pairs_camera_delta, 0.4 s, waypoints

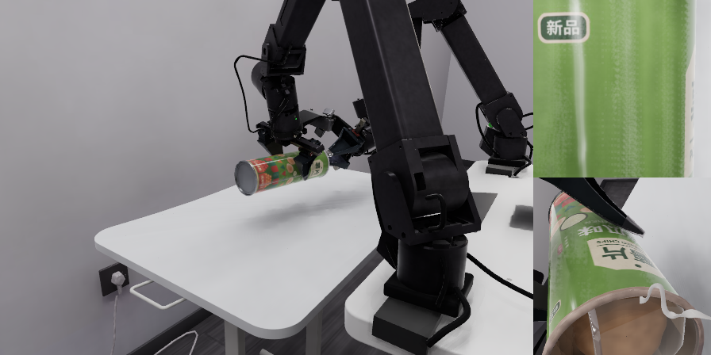R 131 -42 844, -79 38 -48, -21 58 79, 23. L 53 -18 802, 17 79 59, 63 37 -68, 69. Camera 326, 0 -95 -30

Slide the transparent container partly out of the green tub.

R: position x=-2 y=+1 z=+2 rotation rx=-0.1 ry=+1.2 rz=+0.2 grip=-23 | L: position x=+0 y=+0 z=+0 rotation rx=+0.1 ry=+0.2 rz=+0.1 grip=-12
